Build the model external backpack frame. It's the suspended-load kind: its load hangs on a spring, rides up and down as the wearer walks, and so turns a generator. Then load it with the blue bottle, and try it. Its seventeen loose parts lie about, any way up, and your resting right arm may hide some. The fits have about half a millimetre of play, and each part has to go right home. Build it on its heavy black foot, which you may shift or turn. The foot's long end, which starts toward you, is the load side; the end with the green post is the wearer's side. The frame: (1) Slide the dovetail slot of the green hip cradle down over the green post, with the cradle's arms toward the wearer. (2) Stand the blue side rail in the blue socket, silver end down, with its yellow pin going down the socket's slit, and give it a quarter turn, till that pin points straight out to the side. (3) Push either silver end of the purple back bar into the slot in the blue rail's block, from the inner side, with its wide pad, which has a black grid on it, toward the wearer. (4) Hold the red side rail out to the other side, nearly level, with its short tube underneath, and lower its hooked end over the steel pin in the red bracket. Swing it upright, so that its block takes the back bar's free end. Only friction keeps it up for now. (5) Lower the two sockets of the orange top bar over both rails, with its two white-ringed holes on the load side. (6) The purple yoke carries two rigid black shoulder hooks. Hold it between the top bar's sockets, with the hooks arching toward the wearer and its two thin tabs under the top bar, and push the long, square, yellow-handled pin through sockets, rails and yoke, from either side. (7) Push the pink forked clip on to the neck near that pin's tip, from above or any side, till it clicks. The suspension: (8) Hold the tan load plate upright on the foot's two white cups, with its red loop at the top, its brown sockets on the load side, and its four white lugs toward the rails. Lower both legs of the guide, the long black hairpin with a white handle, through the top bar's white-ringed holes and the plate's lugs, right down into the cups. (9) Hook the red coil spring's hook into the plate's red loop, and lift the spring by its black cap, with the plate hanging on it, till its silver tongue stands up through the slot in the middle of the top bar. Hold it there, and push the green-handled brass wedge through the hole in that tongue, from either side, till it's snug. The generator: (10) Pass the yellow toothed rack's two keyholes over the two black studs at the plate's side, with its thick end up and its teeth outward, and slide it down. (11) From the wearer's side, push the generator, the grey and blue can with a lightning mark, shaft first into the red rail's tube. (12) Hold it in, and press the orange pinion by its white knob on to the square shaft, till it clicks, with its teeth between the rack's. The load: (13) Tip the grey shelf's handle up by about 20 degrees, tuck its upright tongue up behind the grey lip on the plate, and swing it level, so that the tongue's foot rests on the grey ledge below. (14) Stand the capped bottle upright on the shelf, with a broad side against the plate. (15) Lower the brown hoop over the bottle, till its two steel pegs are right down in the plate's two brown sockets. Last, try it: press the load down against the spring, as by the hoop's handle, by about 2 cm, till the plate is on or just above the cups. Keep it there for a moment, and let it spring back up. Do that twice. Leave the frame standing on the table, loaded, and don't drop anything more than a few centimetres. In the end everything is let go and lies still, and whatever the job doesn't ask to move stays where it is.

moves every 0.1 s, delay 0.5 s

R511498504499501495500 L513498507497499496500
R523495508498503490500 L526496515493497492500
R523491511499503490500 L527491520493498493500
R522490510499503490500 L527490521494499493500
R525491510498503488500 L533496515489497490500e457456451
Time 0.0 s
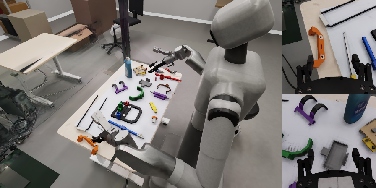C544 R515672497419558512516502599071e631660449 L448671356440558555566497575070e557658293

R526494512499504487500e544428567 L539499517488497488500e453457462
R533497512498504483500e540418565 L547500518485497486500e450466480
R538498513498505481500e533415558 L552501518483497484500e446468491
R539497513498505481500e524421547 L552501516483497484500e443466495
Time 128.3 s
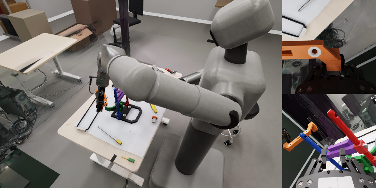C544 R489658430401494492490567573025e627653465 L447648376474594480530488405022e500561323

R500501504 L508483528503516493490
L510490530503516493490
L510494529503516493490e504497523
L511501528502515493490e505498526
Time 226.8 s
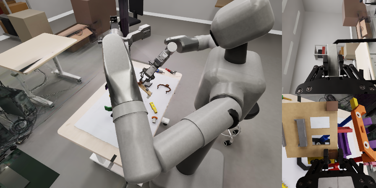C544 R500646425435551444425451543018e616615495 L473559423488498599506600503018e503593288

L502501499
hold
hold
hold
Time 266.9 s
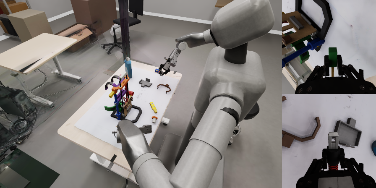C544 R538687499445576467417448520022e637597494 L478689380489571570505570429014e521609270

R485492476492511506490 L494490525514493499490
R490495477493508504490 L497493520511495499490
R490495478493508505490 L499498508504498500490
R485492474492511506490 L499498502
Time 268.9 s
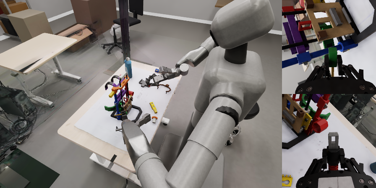C544 R509672455406533491476455586022e628607495 L474683396477547585516588455014e520617274

R487496479493507504490
R482493481491513506490
R478491469489513508490e468549471
R478493471489513508490e473551464
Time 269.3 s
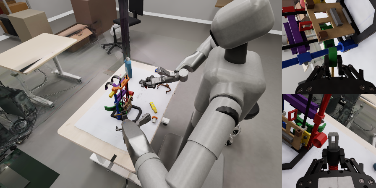C544 R503668447403524502492463593022e619616494 L474683396477547585516588456014e520617274

R478497475489512508490
R480498479491511507490
R484499484493509505490e489533463
R486499487494506504490e499529465
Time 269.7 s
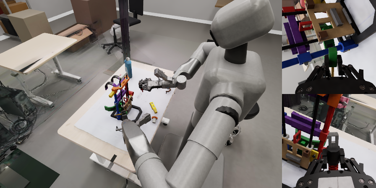C544 R496664438402517514509474596022e607629489 L474683396477547585516588456014e520617274

R490504492495506502490
R491503494496505501490
R493501494497504502490e503516476
R494501496498503502490e509517475
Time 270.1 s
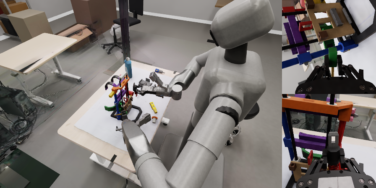C544 R488661429404509528527489596022e597645475 L474683396477547585516588456014e520617274

R496505497497503500490
R496503498498503500490
R496501497498503501490e505511478
R496501497498503501490e509513475
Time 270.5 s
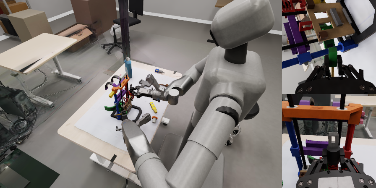C544 R483661425406507534533496594022e595653464 L474683396477547585516588456014e520617274

R499505499498503500490
R500503501
R500502501
hold
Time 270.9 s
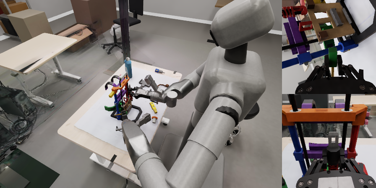C544 R481661423407506537537499593022e597658457 L474683396477547585516588456014e520617274

R501501501
R501501502
R501501502
R501501502
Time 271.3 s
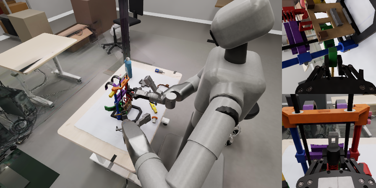C544 R480661422408506539539501592022e598661451 L474683396477547585516588456014e520617274

R501501502
R500501502
R500501501
hold
hold
R498501502501500501490
R496501503502499502490
R495501502
R497501502e507504492
Re507505491
R501503500
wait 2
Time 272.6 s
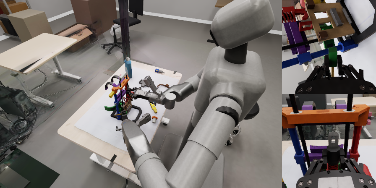C544 R479661423408504539539501592022e598661451 L474683396477547585516588456014e520617274

hold
hold
R499500500
hold
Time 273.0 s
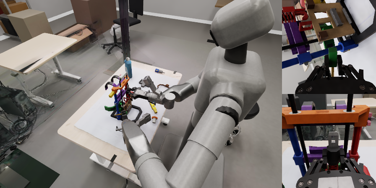C544 R479661423408504538538500592022e600662449 L474683396477547585516588456014e520617274

hold
Re503502494
Re503502494
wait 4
R497500502500500501490
R493500503
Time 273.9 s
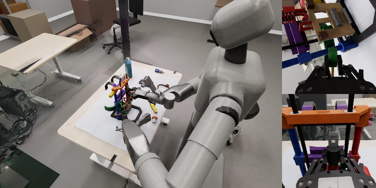C544 R478661423408504538538500592022e601662448 L474683396477547585516588456014e520617274

R492500503501501501490
R492499502e499503491
R495499501e503503491
R497501500500500501490
R496501497
R496501497
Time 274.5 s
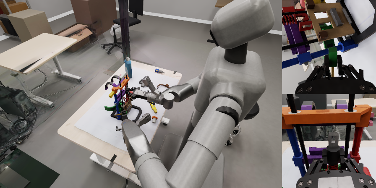C544 R477662424408503538538500592022e600662448 L474683396477547585516588456014e520617274

R497499495
R497499494
R498499495e500502491
R499499498e502502493
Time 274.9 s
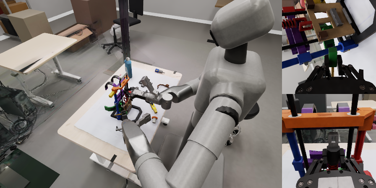C544 R475662424408501539539500592022e600663445 L474683396477547585516588456014e520617274

hold
hold
hold
hold
